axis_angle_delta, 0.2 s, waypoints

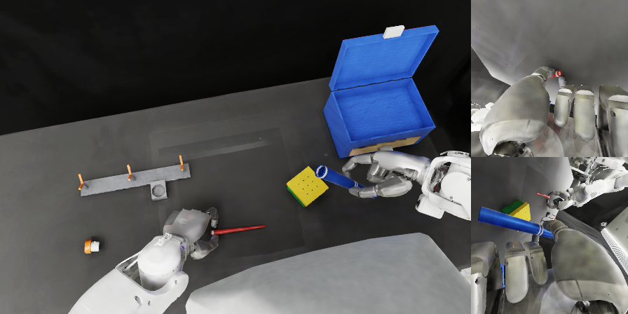R 382 -246 139, -13 80 -58, -93 11 35, 20, tips -40 -81 196, -37 -107 195, -19 -77 100, 0 -79 94, 19 -84 81. L 367 69 9, -3 -34 -94, 100 -8 -1, 19, tips -41 84 194, -39 110 194, -17 76 101, 2 78 95, 22 81 85. Camera 191 52 875, 38 -8 -92, -20 -98 0

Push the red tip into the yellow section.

right position: 0.0 0.0 0.0; rotation: -0.34 0.85 -0.41 0.1; gripper: 0.0; thumb: 0.0 0.0 0.0; index: 0.0 0.0 0.0; ring: 0.0 0.0 0.0
left position: -0.1 -0.1 -0.2; gripper: 1.2; thumb: 0.2 0.3 -0.2; index: 0.1 -0.4 -0.2; ring: 0.0 0.0 0.0; little: 0.0 0.0 0.0
